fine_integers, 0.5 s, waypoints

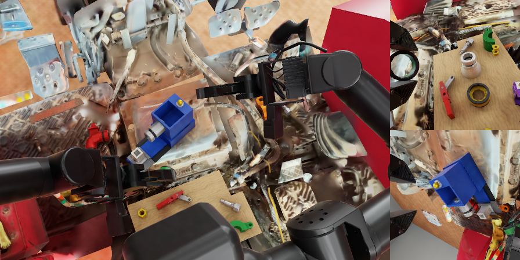R 474 -215 330, 51 62 -59, -21 76 61, 42. L 336 -47 202, 1 -66 -75, 28 73 -63, 47. Camera 7 4 1167, 41 -16 -90, -38 -93 0
47386,-21524,32976,-190,23768,9258,4218,33600,-4737,20225,3998,28157,-10524,4729

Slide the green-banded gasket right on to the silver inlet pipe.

47398,-21540,32976,-196,23767,9254,4154,43051,-1851,20991,10571,23520,-9110,260
